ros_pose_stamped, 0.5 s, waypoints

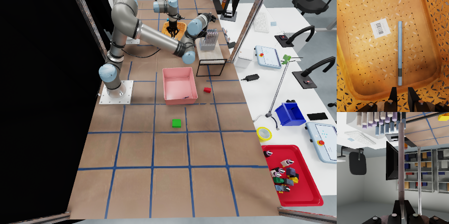R 714 -24 428, 47 86 -21, -88 48 0, 7. L 471 240 99, 3 8 -100, 91 -41 0, 17. Camera 420 -1111 979, 0 49 -87, 100 -1 -1
right_pose: {position: {x: 0.7140, y: -0.0245, z: 0.4279}, orientation: {x: -0.398, y: 0.669, z: 0.318, w: 0.540}}
right_gripper: {position: 0.0070}
left_pose: {position: {x: 0.4711, y: 0.2398, z: 0.0987}, orientation: {x: -0.838, y: -0.543, z: -0.036, w: 0.023}}
left_gripper: {position: 0.0168}

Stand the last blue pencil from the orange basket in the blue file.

right_pose: {position: {x: 0.7172, y: -0.0236, z: 0.3747}, orientation: {x: -0.398, y: 0.670, z: 0.319, w: 0.539}}
right_gripper: {position: 0.0000}
left_pose: {position: {x: 0.4717, y: 0.2444, z: 0.0633}, orientation: {x: -0.838, y: -0.544, z: -0.036, w: 0.024}}
left_gripper: {position: 0.0173}
